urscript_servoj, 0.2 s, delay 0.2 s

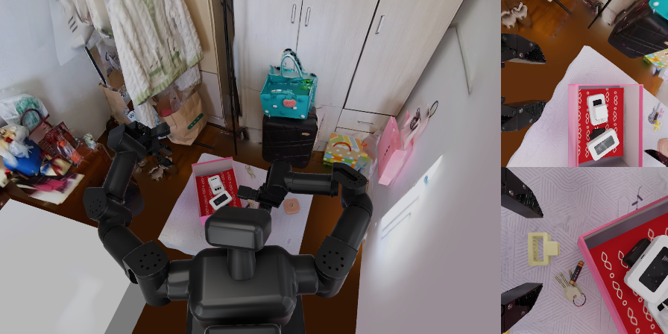R joints -84 -36 99 -111 -81 67 -6, 363 -69 28, 6 19 -98, 97 -25 1, 68. L joints -71 45 -57 -61 3 22 -86, 587 316 170, 8 -42 -90, -98 -19 0, 25. Camera -184 -10 1304, 53 -2 -84, -3 -100 1
servoj([-1.4727, -0.6248, 1.7220, -1.9352, -1.4214, 1.1684, -0.1006]) # right
rq_move(45) # right
servoj([-1.2457, 0.7786, -1.0020, -1.0724, 0.0513, 0.3846, -1.4924]) # left
rq_move(177) # left

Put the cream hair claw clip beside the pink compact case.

servoj([-1.4574, -0.6138, 1.7331, -1.9184, -1.4008, 1.1533, -0.0954]) # right
rq_move(174) # left
